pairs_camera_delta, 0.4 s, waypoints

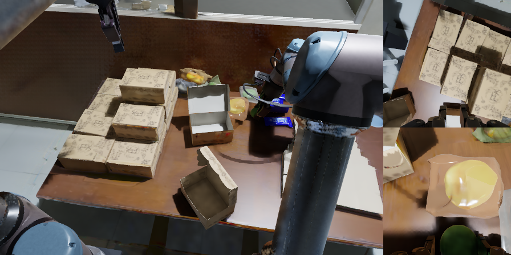R 264 -61 1051, -26 62 74, 24 -70 67, 57. L -181 -206 647, 8 66 75, -19 -73 66, 20. Camera 764, -1 -67 -74

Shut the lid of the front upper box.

R: position x=+4 y=-37 z=-39 rotation rx=-0.5 ry=+2.6 rz=+2.1 grip=-1 | L: grip=-1
